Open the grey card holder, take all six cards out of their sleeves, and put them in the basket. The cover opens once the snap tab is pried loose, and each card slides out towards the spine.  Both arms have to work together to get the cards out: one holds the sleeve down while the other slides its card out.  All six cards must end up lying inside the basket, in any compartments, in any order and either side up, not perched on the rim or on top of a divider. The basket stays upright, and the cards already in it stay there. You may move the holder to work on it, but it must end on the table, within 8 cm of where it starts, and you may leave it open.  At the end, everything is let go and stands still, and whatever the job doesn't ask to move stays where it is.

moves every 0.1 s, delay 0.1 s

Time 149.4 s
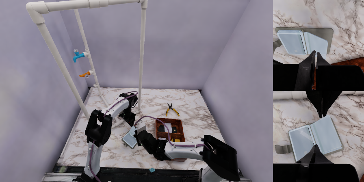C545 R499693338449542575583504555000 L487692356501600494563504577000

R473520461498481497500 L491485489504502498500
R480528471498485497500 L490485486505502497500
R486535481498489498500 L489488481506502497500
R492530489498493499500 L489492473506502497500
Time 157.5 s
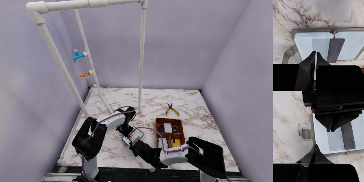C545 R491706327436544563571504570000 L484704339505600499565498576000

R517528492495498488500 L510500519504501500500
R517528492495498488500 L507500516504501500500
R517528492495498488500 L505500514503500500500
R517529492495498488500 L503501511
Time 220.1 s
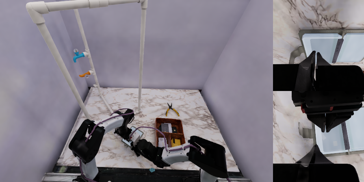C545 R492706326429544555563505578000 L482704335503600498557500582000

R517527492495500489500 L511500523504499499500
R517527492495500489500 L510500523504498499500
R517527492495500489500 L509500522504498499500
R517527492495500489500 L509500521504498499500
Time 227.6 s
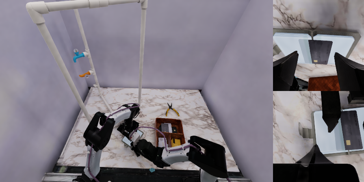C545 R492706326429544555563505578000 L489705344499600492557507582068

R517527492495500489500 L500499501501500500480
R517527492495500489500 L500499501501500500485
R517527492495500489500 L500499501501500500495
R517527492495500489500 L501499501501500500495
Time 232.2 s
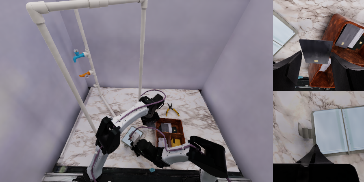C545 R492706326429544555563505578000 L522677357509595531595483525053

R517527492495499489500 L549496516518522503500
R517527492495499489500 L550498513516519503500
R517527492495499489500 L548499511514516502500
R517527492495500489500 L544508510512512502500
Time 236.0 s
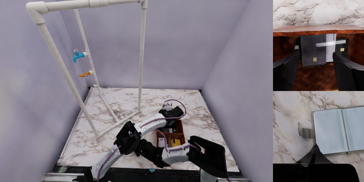C545 R492706326429544555563505578000 L553694362519586547598484490062

R517527492495499489500
R517527492495499489500
R517527492495500489500 L501498499
R517527492495500489500 L499483498
R517527492495499489500 L497469496
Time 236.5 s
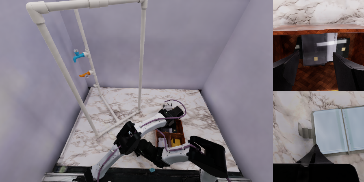C545 R492706326429544555563505578000 L553694361518586547598485490062

R517527492495499489500 L496466495
R517527492495500489500 L486463495501501499484
R517527492495499489500 L475462494501502500484
R517527492495499489500 L473463494501502500488
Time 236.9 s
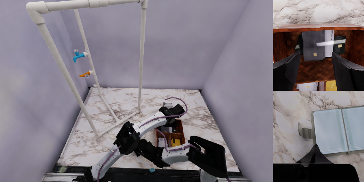C545 R492706326429544555563505578000 L552689361518586547598485490052

R517527492495500489500 L465459496502503498500
R517527492495499489500 L460462501503503498500
R517527492495499489500 L452470501503504499500
R517527492495499489500 L466475504504504497500
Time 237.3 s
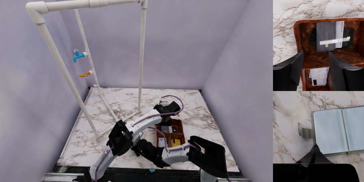C545 R492706326429544555563505578000 L542681359517587546598488487046

R512516494497500492500 L468481504506506496500
R507505497498500496500 L468485503507509496500
R502495499500500499500 L461490501508511497500
R501494500 L471487504508509496500
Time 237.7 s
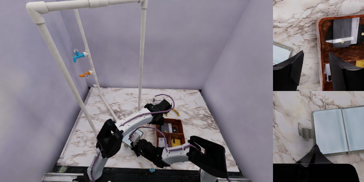C545 R492706326429544555563505578000 L529679360517587546598490483046

R502488499500500500500 L472484507509509495500
R503482499 L472485507510510495500
R503477498 L463491503509512496500
R502477499 L469490503508509496500
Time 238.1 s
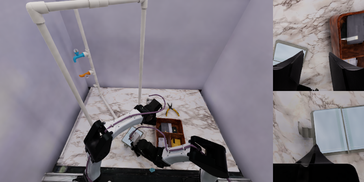C545 R493706325430546555563504578000 L518678361521585548596491475046

R500474500 L472489500509509496500
R497471501502500504500 L474490494509510495500
R495467501502500505500 L466497487508510497500
R493466503503500507500 L473495490507508496500
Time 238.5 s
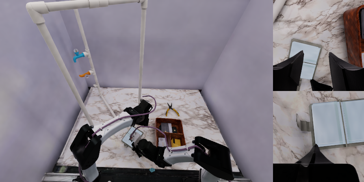C545 R496706324432551553563503578000 L507678359524583550594492468046

R494463499503500508500 L475493491508507496500
R496462496504500509500 L476496488508507496500
R500461492504500508500 L469502480506508497500
R500464494503501508500 L474501484505506497500
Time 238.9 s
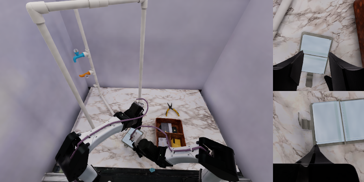C545 R496704322432551553562503578000 L497678355526581552593494463046

R504472493503502507500 L477499483506507496500
R506479493502502506500 L478501480507507496500
R510484490502502506500 L471507473506508497500
R505481494502502507500 L479504480505506498500
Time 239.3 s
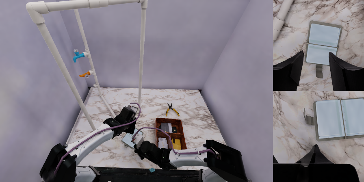C545 R499702319431550552562502579000 L487679349529580553591495458046

R503478496503502508500 L486503478506506497500
R502477496503503509500 L491507472505507498500
R504478493503502508500 L487515460504508499500
R502477495503502509500 L490511467504506498500
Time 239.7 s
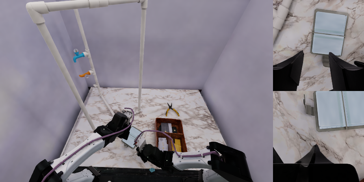C545 R503703315432552552562502579000 L480680342531577555589496455046

R496475500503502510500 L491511466504507499500
R494475503503503509500 L490516464502506500500
R492476504503503509500 L486523457501507501500
R491475504503502509500 L496528468501506502500
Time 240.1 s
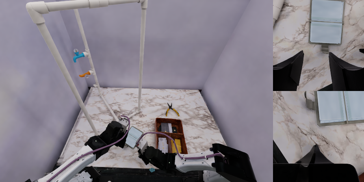C545 R505703314432551552562502579000 L477681332537574557586497449046

R491476504503502509500 L505531482501505502500
R492476505503502509500 L513533495501503503500
R492477504503502509500 L514531502
R492481503502501507500 L513520506504499498500
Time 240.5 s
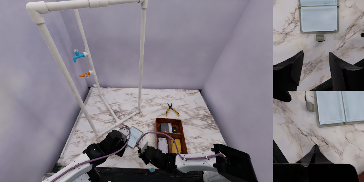C545 R504701314431549554563502578000 L478688325538576553581500442046

R494489502501501505500 L511511510505498495500
R496496501 L509508511505497495500
R497498501 L508508511504497495500
R498499501 L507509510503498496500
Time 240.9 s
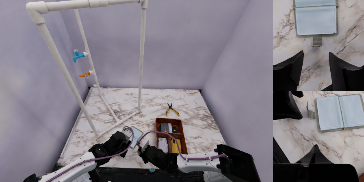C545 R503697315430544555563504577000 L481692326538575554581501441046

L505512509502498497500
L505511508502498497500
L505509507502498496500
L503506505502498496500
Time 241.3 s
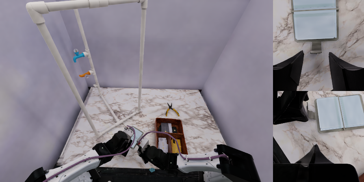C545 R503697315429544555563504577000 L483694328538575554581501441046

L501505503502498497500
L500505502502498497500
L500505501501499497500
L499506501501499497500
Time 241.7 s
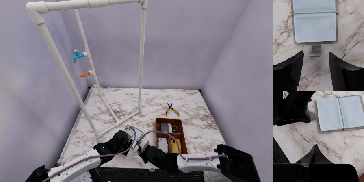C545 R503697315429544555563505577000 L483694329539574555581501441046

R500502500 L499505500
R501503499
R501503499 L503498501
R501503499 L503497501
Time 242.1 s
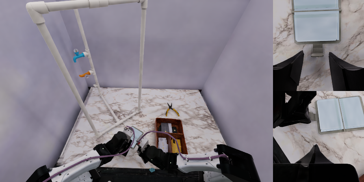C545 R502696315429544555563505577000 L482696329538574555582501442046

R501502499 L502498500
R501502500
hold
hold
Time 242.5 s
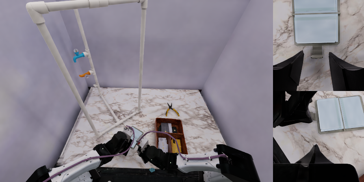C545 R502697315429544555563505577000 L483696329539573556582500443046

hold
hold
L499501499500500501460
L500501499500500501460
L500501499500500501465
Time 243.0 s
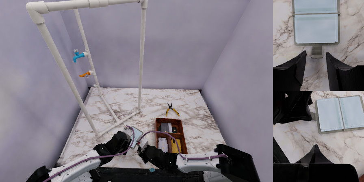C545 R502697315429544555563505577000 L483696329539573556582500443027

L499501500500500501482
L499501500500500501481
L499501500500500501481
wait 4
L502487505495500504490
L505472510490499506490
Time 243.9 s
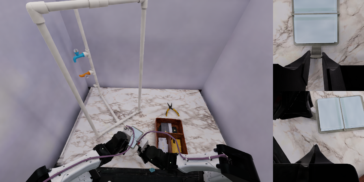C545 R502697315429544555563505577000 L483696329539573556582500443019

L508460515484499510490
L511452519481499511490
L511460519478500513490
L510469518475501515490
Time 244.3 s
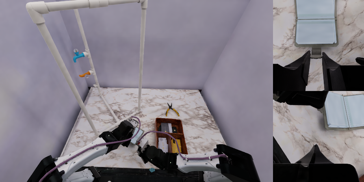C545 R502697315429544555563505577000 L488685336531582548583500444019

L511479520474501516490
L512484522475502515490
L506490512482502510490
L507493514484502508490
